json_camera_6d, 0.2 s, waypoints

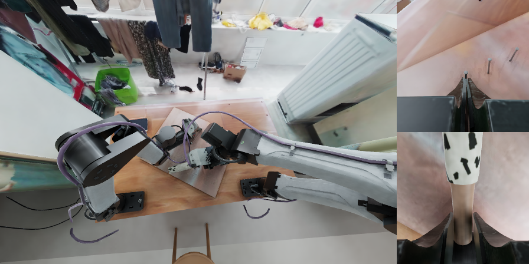R 63 123 514, -41 44 80, -29 -90 34, 22. L 8 -12 585, 81 -44 37, 55 79 -26, 1. Camera 565, 5 -39 -92
{"right": {"position": [0.063, 0.123, 0.514], "rotation": [-0.864, 0.091, -0.496, -0.289, -0.895, 0.339], "gripper": 0.022}, "left": {"position": [0.008, -0.012, 0.585], "rotation": [0.182, -0.417, -0.891, 0.550, 0.794, -0.259], "gripper": 0.001}}

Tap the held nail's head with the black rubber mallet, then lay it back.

{"right": {"position": [0.064, 0.127, 0.521], "rotation": [-0.867, 0.089, -0.490, -0.290, -0.890, 0.352], "gripper": 0.000}, "left": {"position": [0.008, -0.012, 0.585], "rotation": [0.182, -0.417, -0.891, 0.550, 0.794, -0.259], "gripper": 0.000}}
